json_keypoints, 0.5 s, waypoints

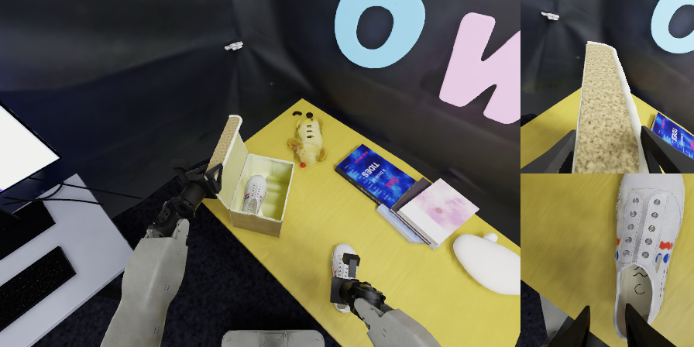R 292 -185 129, 32 2 -95, -14 -99 -7, 29. L 579 198 369, 91 -39 -15, -29 -86 43, 51. Base. Camera 163 62 996, 53 0 -85, 0 -100 0
{"right": {"points": [252.7, -187.4, 242.2, 294.9, -160.8, 130.4, 288.1, -208.7, 127.0]}, "left": {"points": [469.6, 244.6, 387.2, 568.3, 167.8, 384.0, 589.1, 228.5, 353.9]}, "base": [0.0, 0.0, 0.000]}

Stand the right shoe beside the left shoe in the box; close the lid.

{"right": {"points": [241.7, -193.4, 237.1, 282.7, -167.0, 124.7, 275.8, -216.7, 121.7]}, "left": {"points": [469.6, 244.5, 387.2, 574.1, 184.7, 375.5, 583.2, 211.1, 362.4]}}
